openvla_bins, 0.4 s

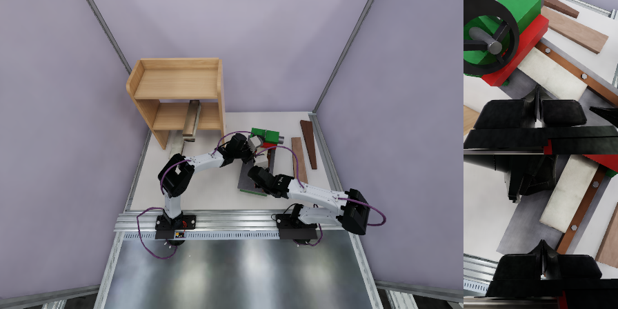R 132 119 922, -16 -26 95, 97 -22 10, 0. L 122 12 987, 79 -3 62, 41 76 -50, 0. Camera 964, -1 -52 -85

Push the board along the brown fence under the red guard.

128 128 128 128 128 128 0 128 128 128 128 128 128 0
